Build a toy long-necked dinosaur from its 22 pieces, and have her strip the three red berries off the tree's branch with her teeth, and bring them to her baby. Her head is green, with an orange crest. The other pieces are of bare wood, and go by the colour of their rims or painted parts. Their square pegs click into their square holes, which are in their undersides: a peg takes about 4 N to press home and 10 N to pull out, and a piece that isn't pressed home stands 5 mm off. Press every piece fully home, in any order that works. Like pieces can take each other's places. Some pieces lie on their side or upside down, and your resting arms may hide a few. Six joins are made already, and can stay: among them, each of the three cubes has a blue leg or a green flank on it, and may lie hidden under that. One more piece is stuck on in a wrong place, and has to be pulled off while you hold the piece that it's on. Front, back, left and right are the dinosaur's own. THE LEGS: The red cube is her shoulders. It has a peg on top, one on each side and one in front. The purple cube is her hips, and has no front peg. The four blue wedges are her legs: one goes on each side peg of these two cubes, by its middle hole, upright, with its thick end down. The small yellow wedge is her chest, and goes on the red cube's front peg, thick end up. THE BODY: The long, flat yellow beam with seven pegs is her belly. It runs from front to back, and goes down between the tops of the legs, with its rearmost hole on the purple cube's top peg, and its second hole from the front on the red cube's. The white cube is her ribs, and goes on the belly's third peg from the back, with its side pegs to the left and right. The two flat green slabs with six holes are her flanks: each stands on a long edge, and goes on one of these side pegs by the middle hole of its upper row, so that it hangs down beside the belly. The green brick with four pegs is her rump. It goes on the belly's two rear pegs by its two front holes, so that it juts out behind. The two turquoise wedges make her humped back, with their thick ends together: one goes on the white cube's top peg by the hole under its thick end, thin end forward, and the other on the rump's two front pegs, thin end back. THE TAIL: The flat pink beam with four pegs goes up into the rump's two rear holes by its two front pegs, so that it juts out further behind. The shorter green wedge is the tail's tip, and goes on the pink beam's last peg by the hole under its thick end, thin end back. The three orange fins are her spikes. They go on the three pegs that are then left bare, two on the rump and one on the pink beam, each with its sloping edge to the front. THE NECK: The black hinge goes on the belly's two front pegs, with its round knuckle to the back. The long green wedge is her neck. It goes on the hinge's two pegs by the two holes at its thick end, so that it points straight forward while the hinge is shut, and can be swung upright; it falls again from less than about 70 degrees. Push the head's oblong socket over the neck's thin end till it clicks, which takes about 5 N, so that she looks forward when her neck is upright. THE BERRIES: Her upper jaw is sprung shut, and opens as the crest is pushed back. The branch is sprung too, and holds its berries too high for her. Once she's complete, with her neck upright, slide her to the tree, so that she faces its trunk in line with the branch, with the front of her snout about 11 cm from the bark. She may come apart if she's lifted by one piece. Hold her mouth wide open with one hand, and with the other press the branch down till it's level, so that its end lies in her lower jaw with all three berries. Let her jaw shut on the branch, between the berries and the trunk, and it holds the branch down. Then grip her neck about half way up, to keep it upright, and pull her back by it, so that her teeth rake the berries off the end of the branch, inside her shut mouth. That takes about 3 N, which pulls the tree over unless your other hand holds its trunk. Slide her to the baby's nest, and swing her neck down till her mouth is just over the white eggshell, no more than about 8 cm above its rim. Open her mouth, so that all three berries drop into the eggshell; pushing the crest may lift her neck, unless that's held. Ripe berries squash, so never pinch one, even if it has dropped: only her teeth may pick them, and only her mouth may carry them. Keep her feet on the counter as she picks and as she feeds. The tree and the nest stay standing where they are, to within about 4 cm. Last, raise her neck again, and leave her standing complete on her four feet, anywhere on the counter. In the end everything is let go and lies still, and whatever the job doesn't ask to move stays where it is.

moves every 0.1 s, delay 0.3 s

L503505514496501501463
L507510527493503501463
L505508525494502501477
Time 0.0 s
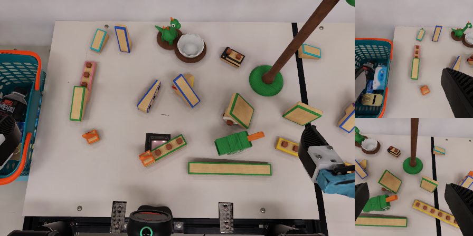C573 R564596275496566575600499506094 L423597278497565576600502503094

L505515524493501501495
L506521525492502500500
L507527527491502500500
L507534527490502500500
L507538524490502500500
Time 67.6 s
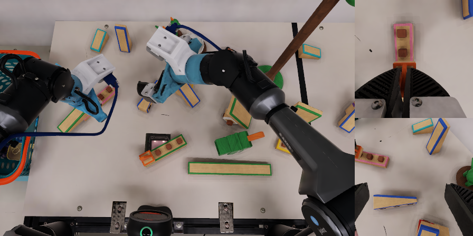C573 R484640324438571534549500587094 L443661309492597523568522430006

L496509501
L496509501
L496508501
L495508501
L495508501
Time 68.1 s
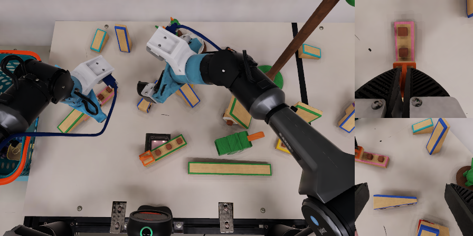C573 R484640324438571534549500587094 L442662309492597523569522431006

L495508501
L496508501
L497508501
L497507501
L496507500
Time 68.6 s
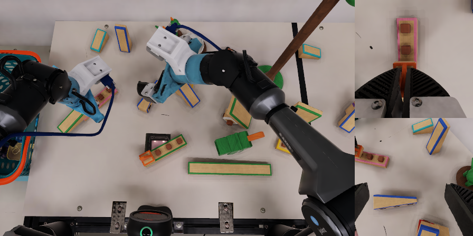C573 R484640324438571534549500587094 L440663309492597522569522431006

L496507500
L497508499498500496495
L497507499498500493495
L498507499497500489495
L499507500497500488495
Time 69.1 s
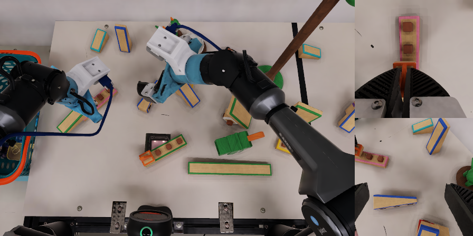C573 R484640324438571534549500587094 L439663309493597522568521430006

L499507499497501487495
L499507499496501487495
L500511499497501491495
L502515499497500495495
L502517496496500498495
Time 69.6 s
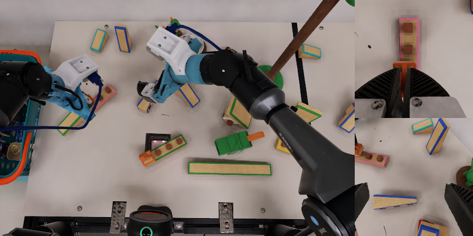C573 R484640324438571534549500587094 L438664310509598520571508430006

L501520493494500499495
L501523491493500499495
L501526489492500499495
L500527488492500499495
L500529487491500500495
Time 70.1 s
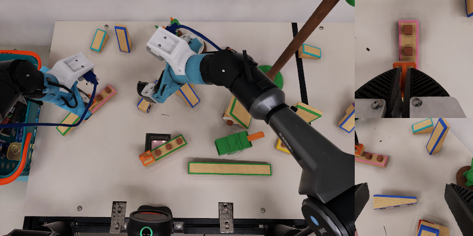C573 R484640324438571534549500587094 L438664310512597520571506430006

L500529487491500500495
L500528487491500500495
L500528487491500500495
L500528487491500500495
L500528487491500500495
L500528487491500500495
L501520492494500500495
L501512497497500500495
L501509498
L501506498498500499495
L501507498
L501507498
L501507498
L501507498
L501507498
L501507498
L501507498
L501506498
L500506498
L500506498
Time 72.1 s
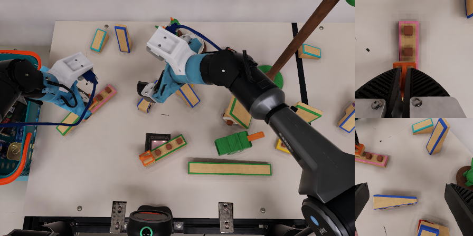C573 R484640324438571534549500587094 L438664310512597520571505430006

L500506498
L500506498
L500506498
L500505498
L500505498
L500505498
L500505498
L500492499
L500479500500500500495
L505474498501500506495
L510470499503500512495
L513468499505499517495
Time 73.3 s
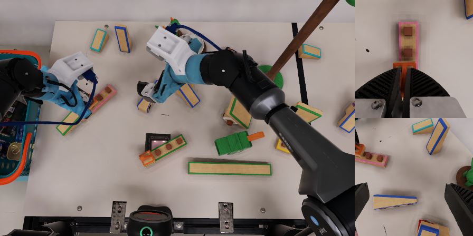C573 R484640324438571534549500587094 L439663310513597518571503430006

L513468500506499518495
L507474501506498512495
L501480502505498506495
L497485502504499503495
L497486503504499501495
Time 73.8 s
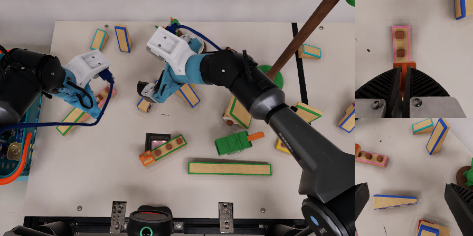C573 R484640324438571534549500587094 L444656308494598518568517428006

L498486503504499500495
L499486504504499500495
L499486504504499500495
L499486504504499500495
L499487503504500500495
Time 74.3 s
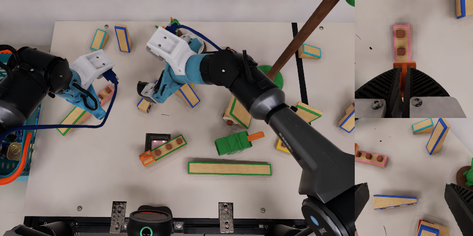C573 R484640324438571534549500587094 L443656308492598518568518429006

L499487503504500500495
L499487503504500500495
L499487503504500500495
L499488503504500500495
L499488503504500500495
L499489503503500500495
L499490503503500500495
L499491503503500500495
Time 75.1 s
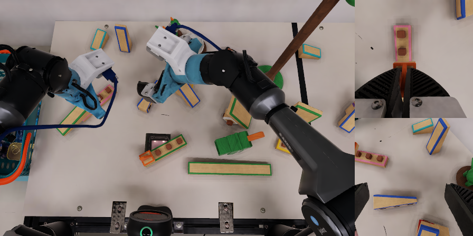C573 R484640324438571534549500587094 L443655308493598519568519429006

L499491502
L499491502
L499491502
L499491502
L499492502
L499493502
L500496502
L500497501
L500497501
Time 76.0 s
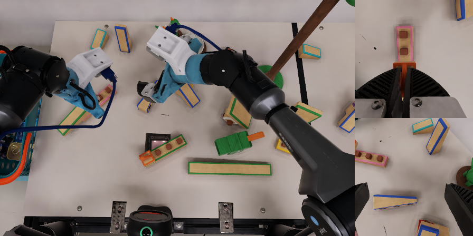C573 R484640324438571534549500587094 L443654308493598521568520430006

L500497501
L500497501
L500497501
L500497501
L500497501
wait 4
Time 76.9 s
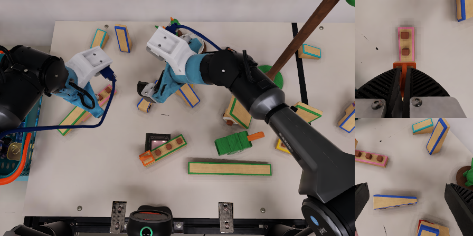C573 R484640324438571534549500587094 L443653309493597521568521430006

L499501500
L498502499
L498504499
L498506499
L498509499
L499510501
L499510502
L499510502
L499511502
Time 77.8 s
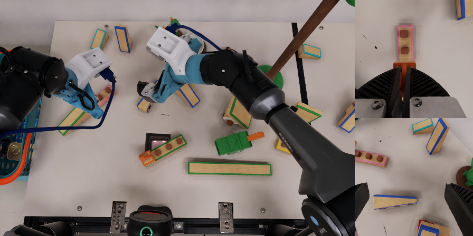C573 R484640324438571534549500587094 L443654308492598521568520430006

L499511502
L499512502
L498513501
L498514501
L498514501
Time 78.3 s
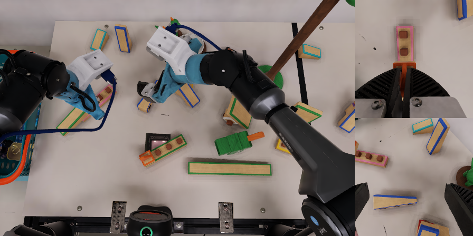C573 R484640324438571534549500587094 L443655308493597522568521430006

L497514502
L497514502
L497515502
L498515501
L497515501
